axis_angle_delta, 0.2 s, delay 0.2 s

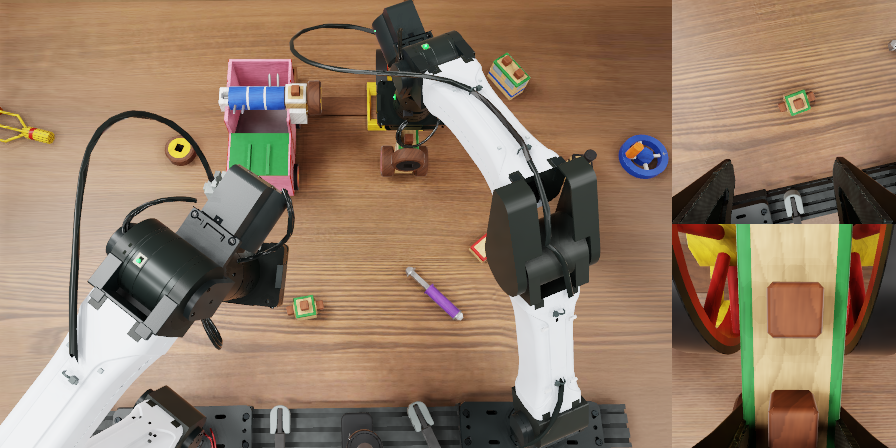R 469 -92 97, 26 -2 -97, -2 -100 2, 31. L 186 118 247, 25 -15 -96, -16 -98 11, 50. Camera 20 23 905, 32 0 -95, -2 -100 -1

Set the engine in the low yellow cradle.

right position: -0.6 0.6 0.7; rotation: 0.76 -0.42 0.49 0.4; gripper: 0.0
left position: 0.0 0.0 0.0; gripper: 5.0
